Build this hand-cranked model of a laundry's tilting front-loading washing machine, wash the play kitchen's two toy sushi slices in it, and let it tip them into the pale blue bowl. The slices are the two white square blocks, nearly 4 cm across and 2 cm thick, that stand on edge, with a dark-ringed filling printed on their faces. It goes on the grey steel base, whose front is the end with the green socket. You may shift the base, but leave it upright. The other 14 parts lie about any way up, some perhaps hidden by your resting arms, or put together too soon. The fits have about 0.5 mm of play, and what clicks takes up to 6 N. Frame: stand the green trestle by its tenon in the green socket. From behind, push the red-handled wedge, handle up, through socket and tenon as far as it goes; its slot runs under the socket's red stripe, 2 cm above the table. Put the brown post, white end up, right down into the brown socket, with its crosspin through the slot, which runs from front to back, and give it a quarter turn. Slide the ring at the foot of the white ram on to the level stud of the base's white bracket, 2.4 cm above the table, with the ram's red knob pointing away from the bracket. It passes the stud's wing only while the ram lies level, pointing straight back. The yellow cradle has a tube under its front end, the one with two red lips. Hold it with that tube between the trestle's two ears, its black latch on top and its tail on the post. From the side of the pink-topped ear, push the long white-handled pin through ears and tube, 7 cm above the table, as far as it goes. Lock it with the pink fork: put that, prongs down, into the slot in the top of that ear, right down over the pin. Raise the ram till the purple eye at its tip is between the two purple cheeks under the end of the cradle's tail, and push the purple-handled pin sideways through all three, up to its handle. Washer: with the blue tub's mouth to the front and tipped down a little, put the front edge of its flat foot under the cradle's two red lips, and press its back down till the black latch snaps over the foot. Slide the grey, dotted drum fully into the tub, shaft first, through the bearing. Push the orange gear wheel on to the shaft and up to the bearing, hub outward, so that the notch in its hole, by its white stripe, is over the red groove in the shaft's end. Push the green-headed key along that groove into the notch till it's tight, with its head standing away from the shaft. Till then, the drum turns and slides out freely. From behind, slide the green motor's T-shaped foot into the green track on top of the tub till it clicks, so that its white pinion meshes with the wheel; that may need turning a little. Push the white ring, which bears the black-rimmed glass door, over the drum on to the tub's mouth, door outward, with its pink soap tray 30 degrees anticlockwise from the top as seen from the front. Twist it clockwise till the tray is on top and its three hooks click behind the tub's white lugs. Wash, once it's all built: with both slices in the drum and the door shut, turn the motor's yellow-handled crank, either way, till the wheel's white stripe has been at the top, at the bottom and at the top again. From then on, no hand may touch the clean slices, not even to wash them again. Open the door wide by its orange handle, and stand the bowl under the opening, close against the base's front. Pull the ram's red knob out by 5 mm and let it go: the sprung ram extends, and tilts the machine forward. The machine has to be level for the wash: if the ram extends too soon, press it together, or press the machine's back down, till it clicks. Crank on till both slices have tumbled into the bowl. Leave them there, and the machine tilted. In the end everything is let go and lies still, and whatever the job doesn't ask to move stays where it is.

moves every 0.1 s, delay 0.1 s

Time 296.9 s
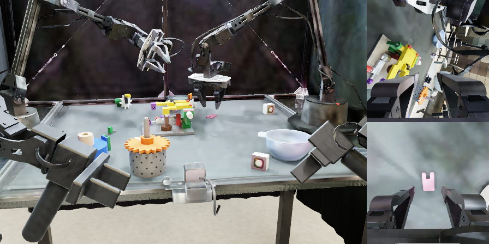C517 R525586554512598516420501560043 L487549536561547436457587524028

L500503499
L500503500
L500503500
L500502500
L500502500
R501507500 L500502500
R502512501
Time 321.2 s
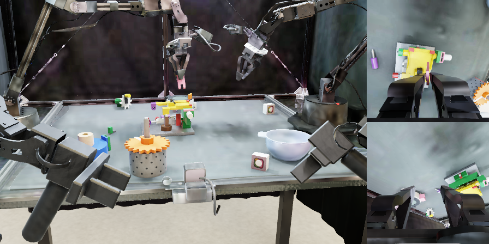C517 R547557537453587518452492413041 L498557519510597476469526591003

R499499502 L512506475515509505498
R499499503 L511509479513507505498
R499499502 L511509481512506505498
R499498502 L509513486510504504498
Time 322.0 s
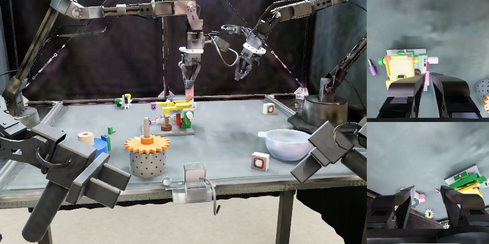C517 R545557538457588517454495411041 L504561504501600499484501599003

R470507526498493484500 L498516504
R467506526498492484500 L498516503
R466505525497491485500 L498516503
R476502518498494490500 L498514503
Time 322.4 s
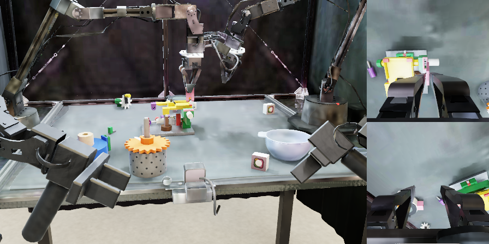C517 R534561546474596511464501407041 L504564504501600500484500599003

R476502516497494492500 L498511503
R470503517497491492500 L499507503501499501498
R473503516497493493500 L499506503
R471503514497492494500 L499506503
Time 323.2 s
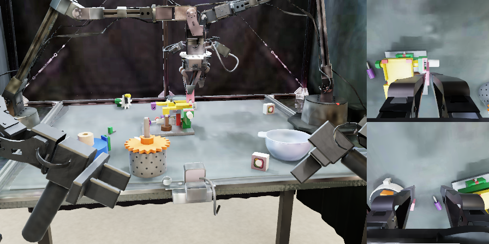C517 R514567555495600500487499401041 L504565504501600500484500599003

R468499506496490498500 L498507503
R467498502496489499500 L499506502
R463499500496488499500 L499505502
R472498498497491500500 L498505502
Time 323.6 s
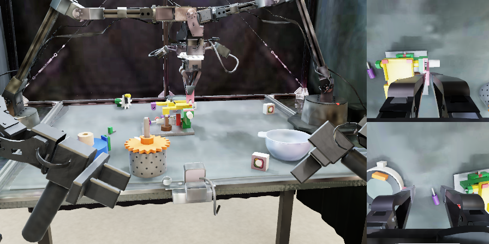C517 R503569557501600494501494400041 L504565505501600500484500599003

R471496495497490502500 L499503501
R466496494496488504500 L499503502
R464497493496487504500 L499503501
R465497491496488504500 L499503501
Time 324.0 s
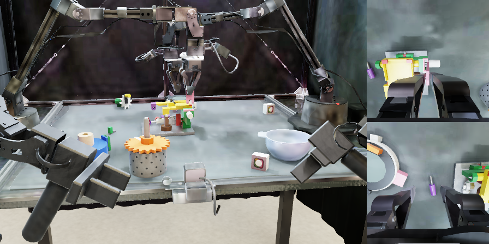C517 R492572556502599490514490402041 L504566505500600500484500599003

R471500492497490503500 L499503502
R477503491497492502500 L499503501
R486505492498495501500 L499503501
R494505493498497500500 L499503502
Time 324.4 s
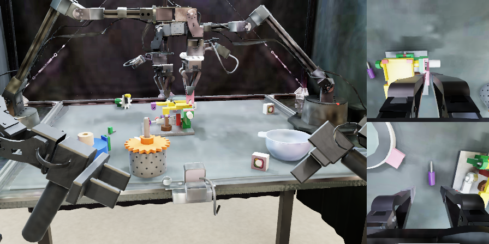C517 R483577554504599486525486404041 L504566505500600500484500599003

R497501494 L499503501
R497499495 L499503501
R497498495500498502500 L499503502
R499499495 L499502501
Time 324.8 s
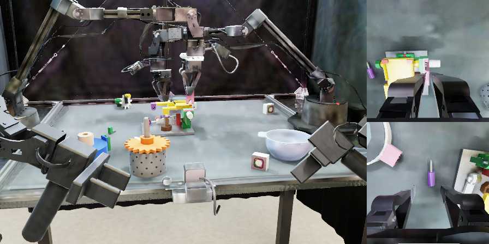C517 R482581553505599485526484405041 L504566505500600500484500599003

R499499495 L499502501
R499499496499499501500 L499502501
R500498496
R500497497
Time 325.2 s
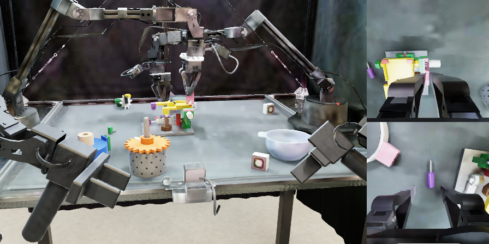C517 R482584552506599485526484405041 L504566505500600500484500599003

R499494497
R499491497 L499502501
R498489497
R498489497
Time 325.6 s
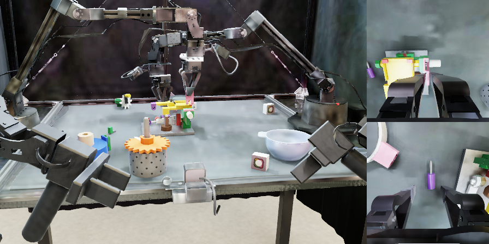C517 R483585552507599485526484405041 L504566505500600500484500599003

R498488497
R497487498
R497487498
R497487498
R497488498
R497488498
R497488498
R497488498
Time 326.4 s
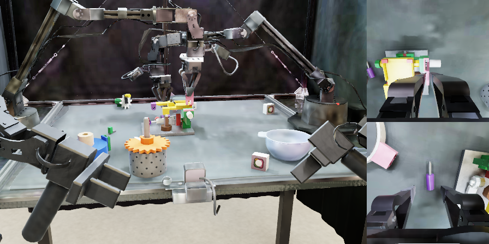C517 R483586552507598484526483405041 L504566505500600501483499599003

R497488499
R497488499
R497488499
R498489500
R498489499
R498489499
R498489499
R498489499
R498489500
R499490500
R498492500
R499495500
R499495500
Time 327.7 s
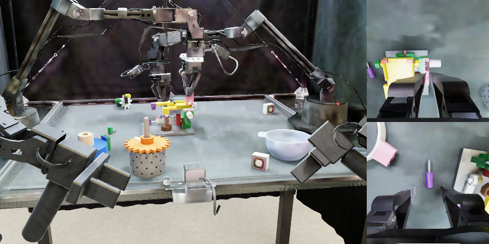C517 R482584551506599484527483405041 L504566505500600501483499599003

R499495500
R499495500
R499495500
R499495500
R499495500
R499495500
R499495500
R499496500
R499496500
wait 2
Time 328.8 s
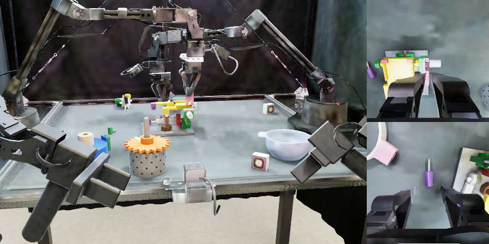C517 R482583551505599484527484405041 L504566505500600501483499599003

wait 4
L499501500
L498503500499499500498
L498506499
L498506500498499501498
L499506501
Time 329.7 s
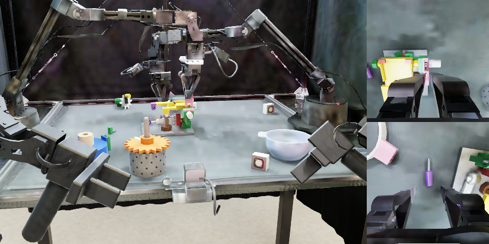C517 R482583551505599484527484405041 L503568505499600500483500599003

L499506501
L499508501
L499503501
L500498501
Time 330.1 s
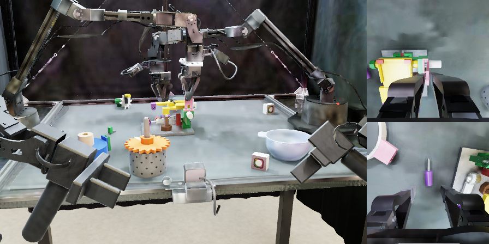C517 R482583551505599484527484405041 L503570505499600499482501598003

L500497501
L501497501
L502498501
L503498501
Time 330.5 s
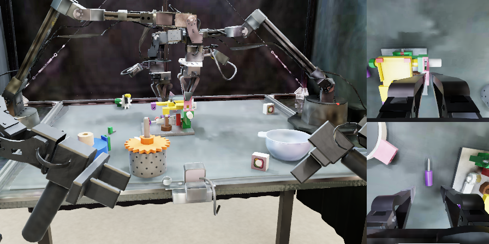C517 R482583551505599484527484405041 L502570505498600499482501598003

L503498501
L503498501
L503498501
L503498501
L502499501
L501499501
hold
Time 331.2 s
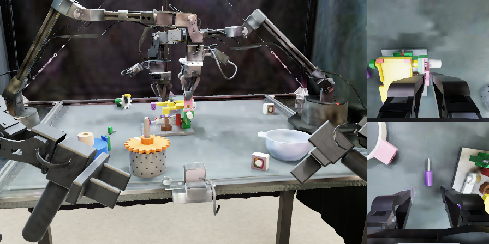C517 R482583551505599484527484405041 L503569505498600498482501598003

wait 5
L500501500
L499502500
L499505499
L498508499500501501498
L496509500
L496509499
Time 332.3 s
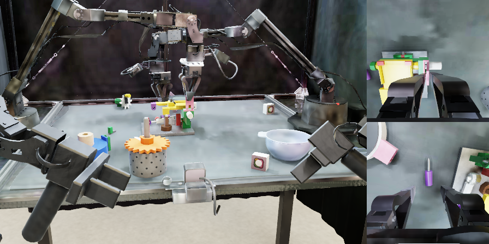C517 R482583551505599484527484405041 L504570505500600499482501598003

L496508499
L496508499
L496508500
L496509500
L496510500
L496508500
L497507500
L497507500
L496506500
L497506499
L497506499
L497506500
L497507500
L497506499
L498506500
L497506500
L497506500
L497506500
L497506499
L497506499
L497506500
L497506499
L497506500
L497506500
L497506500
L497506500
L497506500
L498506499
L497506500
L498506499
L497506500
L497506500
L497506500
L497506499
L497506499
L497506500
L497506500
L497505500
L497504500
L496501500
L495499500
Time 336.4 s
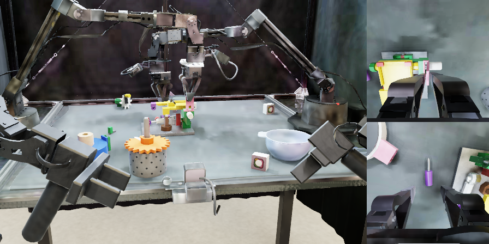C517 R482583551505599484527484405041 L504570505500600499483501598003

L496500499
L497500499
L496500499
L496501499
L497502499
L497503499
L496503499
L496504499
L497503499
L497503500
L497503500
L497502500
L497503500
L497502499
L497503499
L497502499
L497502499
L497502499
L497503500
L497503499
L498502499
L499502499
L498502500
L499498500500500500498
L499495500
L499494500
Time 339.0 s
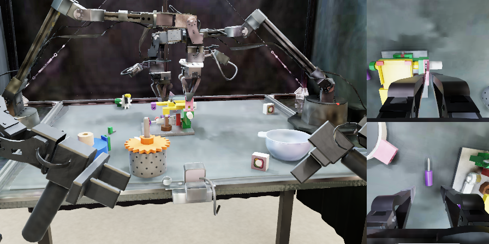C517 R482583551505599484527484405041 L503570505499600499483501599003

L499493501
L500495501
L500497502500499499498
L502496501
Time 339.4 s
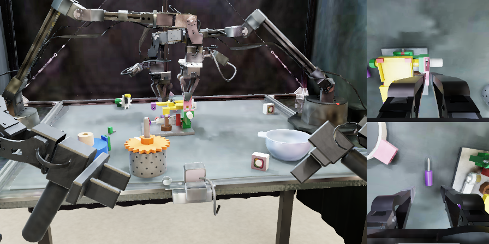C517 R482583551505599484527484405041 L502570505497600498483501599003

L503494501
L503494501
L504494502
L504494502
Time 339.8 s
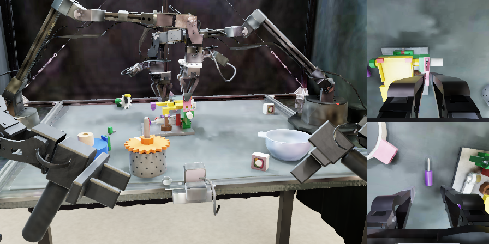C517 R482583551505599484527484405041 L502570505496600498483501599003

L504494501
L504494501
L504494501500500497498
L504494501
L504494501
L504494501
L504494501
L504494501
L504494501
L504494501
L503494501
L503495501
L502495500
L502495500
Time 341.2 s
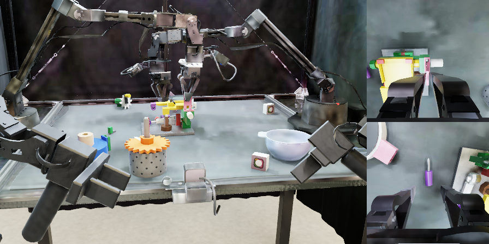C517 R482583551505599484527484405041 L502570505497600498483501599003

L501495500
L501495500
L501495500
L501495500
L501495499
L501495499
L501495499
L501495499
L501495499
L500496500
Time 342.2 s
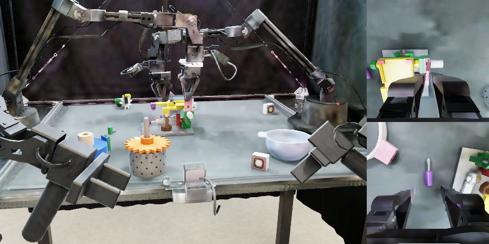C517 R482583551505599484527484405041 L503570505498600498483501599003

L500496500
L500497500
L500497500
L500498500
L500498500
L500498500
L500498500
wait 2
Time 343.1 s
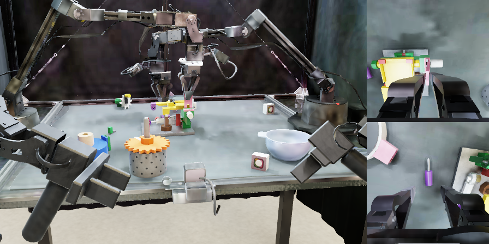C517 R482583551505599484527484405041 L503569505499600498483501599003

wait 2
L500502499
L499503499
L499504499
L498504499
L497506499
L496506500
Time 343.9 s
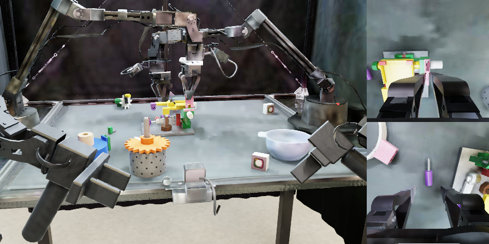C517 R482583551505599484527484405041 L503569506500600499483501599003

L496508499
L497508499
L497507499
L497506499
